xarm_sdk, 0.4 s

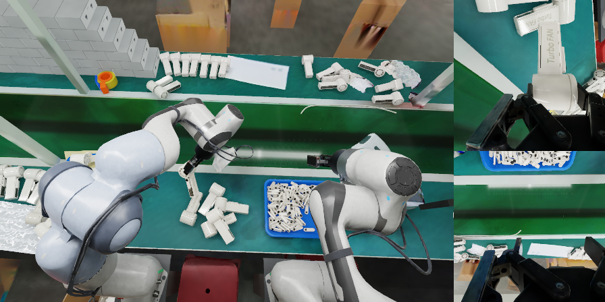R 355 -339 405, 50 2 -86, -2 100 1, 88. L 392 125 183, -27 50 -83, -75 43 50, 59. Camera 11 -21 1114, 45 0 -89, 3 -100 2
right.set_servo_cartesian([354.5, -339.5, 405.1, 179.2, 30.3, -179.1])
right.set_gripper_position(850)
left.set_servo_cartesian([392.3, 124.8, 183.4, 148.9, 15.1, -128.5])
left.set_gripper_position(572)

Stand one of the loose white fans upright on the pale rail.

left.set_servo_cartesian([451.0, 118.8, 164.4, 156.1, 30.8, -116.7])
left.set_gripper_position(180)
